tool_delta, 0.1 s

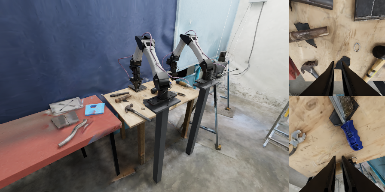R 305 563 1341, 0 100 1, -19 -1 98, 13. L -68 534 1074, 0 100 0, 81 0 59, 15. Camera 646, 0 50 87, 100 0 0

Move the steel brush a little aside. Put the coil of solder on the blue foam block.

R516503498503499485501 L498531501501499494501
